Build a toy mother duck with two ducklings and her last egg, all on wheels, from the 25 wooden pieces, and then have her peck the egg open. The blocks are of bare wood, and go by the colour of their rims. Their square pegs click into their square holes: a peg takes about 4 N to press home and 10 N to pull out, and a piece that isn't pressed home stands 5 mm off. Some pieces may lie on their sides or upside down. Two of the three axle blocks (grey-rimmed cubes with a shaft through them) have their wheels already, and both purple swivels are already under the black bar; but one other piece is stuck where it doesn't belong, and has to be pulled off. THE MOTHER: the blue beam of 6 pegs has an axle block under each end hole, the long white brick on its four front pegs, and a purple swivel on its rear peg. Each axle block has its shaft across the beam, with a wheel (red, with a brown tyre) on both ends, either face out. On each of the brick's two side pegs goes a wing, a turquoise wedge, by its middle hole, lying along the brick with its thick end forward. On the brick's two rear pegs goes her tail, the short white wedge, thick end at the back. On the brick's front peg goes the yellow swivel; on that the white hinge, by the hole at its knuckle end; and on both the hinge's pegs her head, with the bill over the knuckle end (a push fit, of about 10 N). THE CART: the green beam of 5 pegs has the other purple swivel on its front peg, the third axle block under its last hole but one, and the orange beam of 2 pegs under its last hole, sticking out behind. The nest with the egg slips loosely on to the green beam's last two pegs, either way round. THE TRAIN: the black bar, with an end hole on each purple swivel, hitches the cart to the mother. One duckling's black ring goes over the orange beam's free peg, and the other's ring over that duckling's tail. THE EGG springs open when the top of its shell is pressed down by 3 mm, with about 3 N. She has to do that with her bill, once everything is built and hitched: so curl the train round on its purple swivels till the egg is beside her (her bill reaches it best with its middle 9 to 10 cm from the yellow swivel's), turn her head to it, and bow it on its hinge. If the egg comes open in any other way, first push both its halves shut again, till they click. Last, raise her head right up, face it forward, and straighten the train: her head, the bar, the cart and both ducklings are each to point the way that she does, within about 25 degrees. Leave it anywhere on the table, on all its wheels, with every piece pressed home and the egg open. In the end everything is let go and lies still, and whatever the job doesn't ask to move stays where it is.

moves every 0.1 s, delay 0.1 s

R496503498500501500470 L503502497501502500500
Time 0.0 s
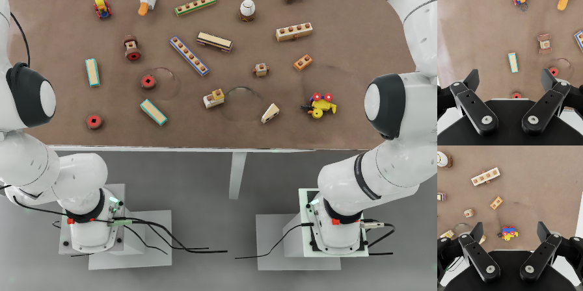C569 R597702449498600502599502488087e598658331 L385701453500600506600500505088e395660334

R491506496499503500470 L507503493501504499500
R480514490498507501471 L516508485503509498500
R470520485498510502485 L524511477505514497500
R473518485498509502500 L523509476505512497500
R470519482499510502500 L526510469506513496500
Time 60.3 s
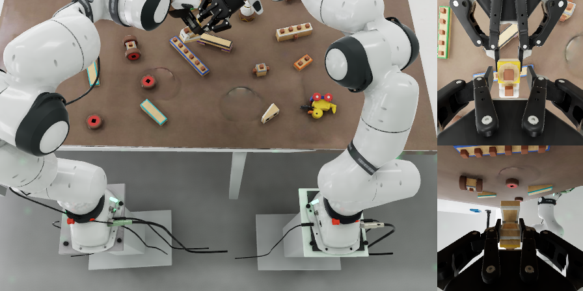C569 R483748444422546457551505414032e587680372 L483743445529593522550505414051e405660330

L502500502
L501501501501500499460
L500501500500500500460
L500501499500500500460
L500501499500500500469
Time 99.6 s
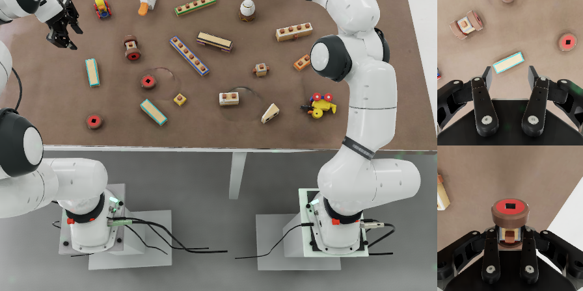C569 R571764514522597510474496596032e587708391 L395739427518598498481502402055e393659309

R463478473501490498490
R463481471501489497490
R464483472502489497490
R464483471503489497490
R476485478503492497490
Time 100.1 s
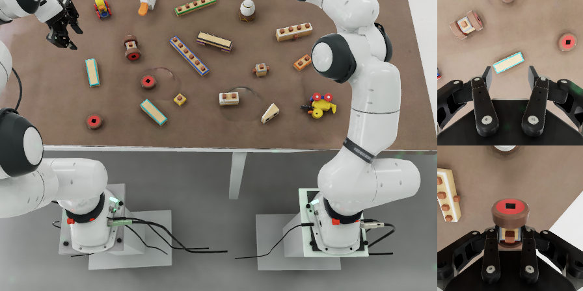C569 R555760506521597511462498592032e585699387 L395739427518598498481502402055e393659309

R476485478503492497490
R475485478503491498490
R468485476504490498490
R476486481504491498490
R474485479504491497490
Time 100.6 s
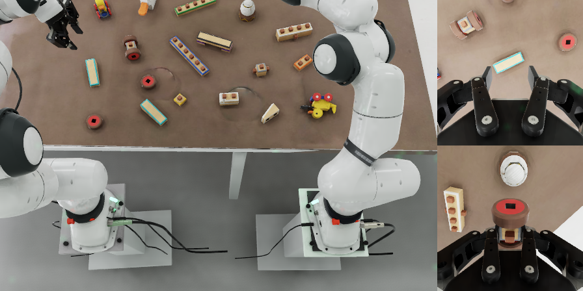C569 R542759499519597513452498588032e583693383 L395739427518598498481502402055e393659309

R473485479504490497490
R468486477504489498490
R476486482504491498490
R475486482504491497490
R474486481505490497490
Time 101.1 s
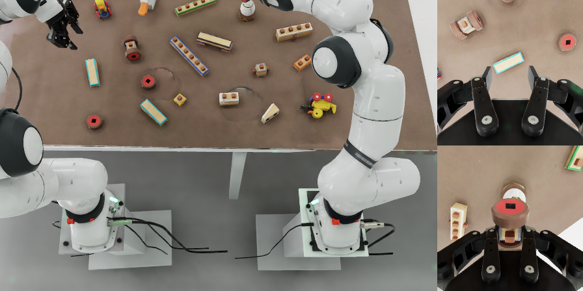C569 R530758492518597514443499582032e581690380 L395739427518598498481502402055e393659309

R468486479505489497490
R477486484505491497490
R476485483505491497490
R474485483506490497490
R469486481506489497490
